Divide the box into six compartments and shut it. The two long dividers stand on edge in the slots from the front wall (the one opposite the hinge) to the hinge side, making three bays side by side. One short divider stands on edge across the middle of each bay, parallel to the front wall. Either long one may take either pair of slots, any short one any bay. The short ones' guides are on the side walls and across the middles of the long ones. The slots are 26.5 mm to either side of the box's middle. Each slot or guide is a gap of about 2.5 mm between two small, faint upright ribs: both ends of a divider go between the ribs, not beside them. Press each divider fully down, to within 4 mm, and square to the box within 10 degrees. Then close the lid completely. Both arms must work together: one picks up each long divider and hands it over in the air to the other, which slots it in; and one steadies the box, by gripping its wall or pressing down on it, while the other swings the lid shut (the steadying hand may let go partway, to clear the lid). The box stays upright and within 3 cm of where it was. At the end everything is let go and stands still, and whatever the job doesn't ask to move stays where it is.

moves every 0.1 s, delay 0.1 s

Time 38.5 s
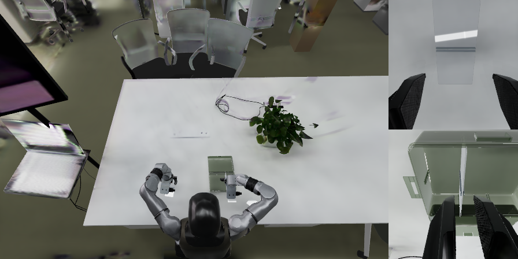C556 R547777341499597525400499500029e580712306 L460786342500600500401500515066e449712314

R462492494498499520516
R460491494499499522500
R459489493499499522500
R460487494499499522500
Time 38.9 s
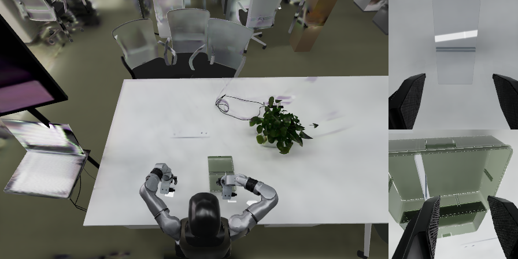C556 R534775338475594522403475498045e580713305 L460786342500600500401500515066e449712314

R461484494499499522500
R462483494498499522500
R463480494498499522500
R464479494498499522500
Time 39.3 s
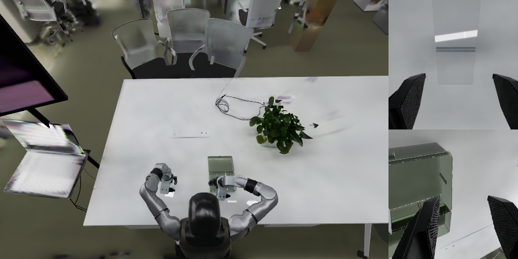C556 R522770336452586520412452498045e580714305 L460786342500600500401500515066e449712314

R466476493499500522500
R467474493499500522500
R469472494499500523500
R472470496499501522500
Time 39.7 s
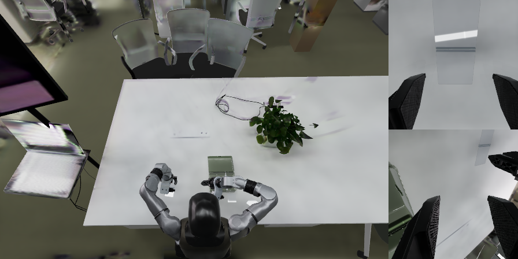C556 R510762334432571519428431499045e580715305 L460786342500600500401500515066e449712314

R482479497499501515500
R491488498499500508500
R497496500499500503500
R498497500
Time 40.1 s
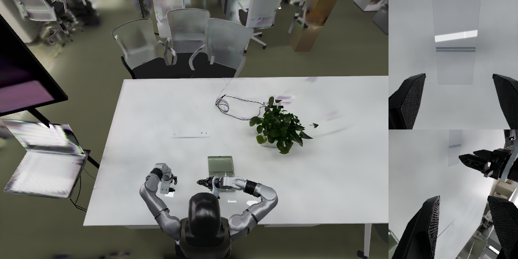C556 R506757333424562518437423500045e580715305 L460786342500600500401500515066e449712314

R498498500
R498498500
R499498500
hold
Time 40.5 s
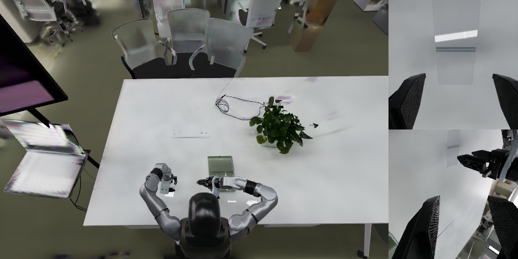C556 R506757333423562518437422500045e580715305 L460786342500600500401500515066e449712314

hold
hold
hold
L500504499
L501508498
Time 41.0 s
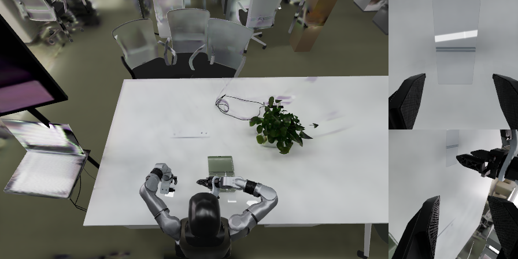C556 R506756333423562518437422500045e580715305 L460786342500600500401500514066e449713314

L501510497499499500500
L501510498
L501509498
L500508499
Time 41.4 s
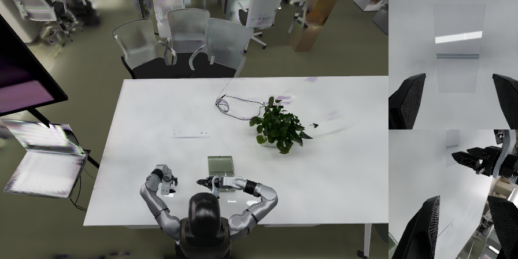C556 R506756333423562518437422500045e580715305 L461790341500600499401500514066e449714314

L500507498
L500506498
L500506499
L499506499
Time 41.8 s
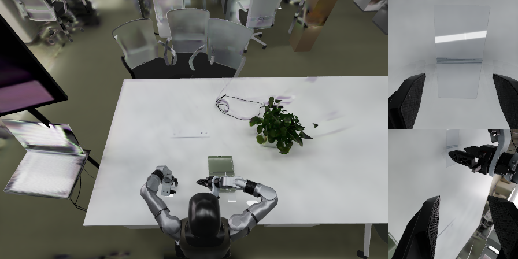C556 R506756333423562518437422500045e580715305 L461792340500600499401500513066e449716315

L499505500
L498504500
L499505500
L499505500
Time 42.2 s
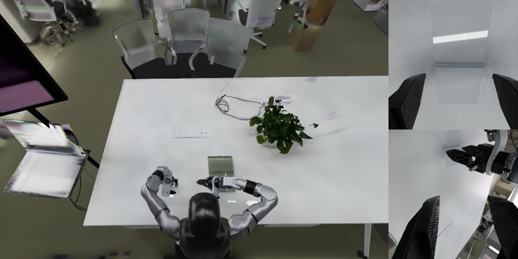C556 R506756333423562518437422500045e580715305 L461794340500600499401500513066e449717315

L499505500
L499503501
L499503500
L498504500
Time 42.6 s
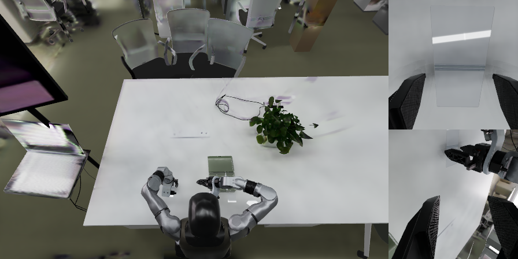C556 R506756333423562518437422500045e580715305 L461795341500600499401500513066e449718315

L498505500
L499505500
L499504500
L499503500
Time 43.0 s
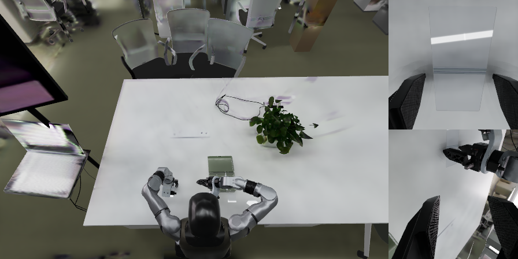C556 R506756333423562518437422500045e580715305 L461797340500600499401500513066e450719315

L499503500
L498502499
L498502499
L499502499
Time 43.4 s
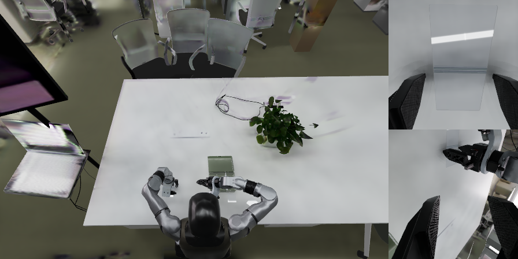C556 R506756333423562518437422500045e580715305 L461797341500600499401500513066e450719315

L499502499
L499502499
L499502499
L499502499
L499502499
L499502499
L499502499
L499502499
L499502499500500500475
L499502499500500500475
L499502498500500501485
L499502497499500501492
